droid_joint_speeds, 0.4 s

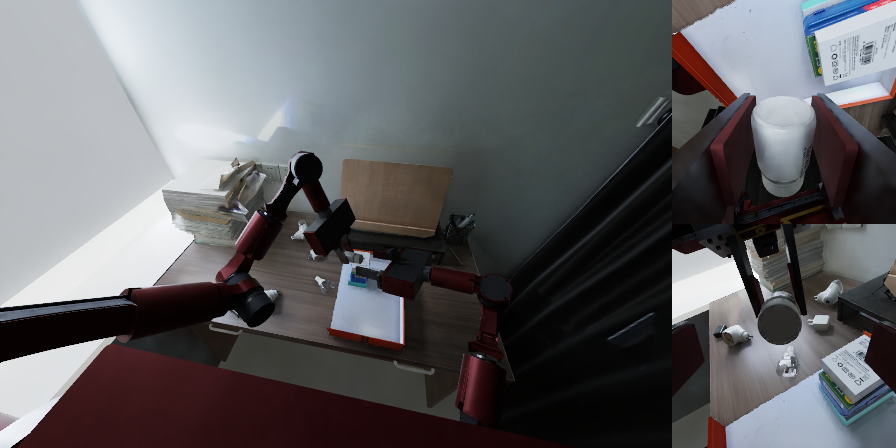R joints 118 -109 -77 -91 45 92 -50, 503 -8 201, 33 89 -31, 88 -41 -24, 92. L joints -132 -111 118 -86 -37 119 -126, 526 58 189, -15 -44 -88, 94 -35 1, 29. Torso joints 547. Base. Head 10 42. Camera 94 11 704, 73 13 -67, 18 -98 0

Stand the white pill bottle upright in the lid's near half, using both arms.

[0.01, -0.04, -0.03, 0.03, -0.05, -0.06, 0.01, 0.15, 0.00, 0.00, 0.00, 0.00, 0.00, 0.00, 0.00, 0.75, 0.000, 0.000, 0.000, 0.000, 0.00, 0.00]
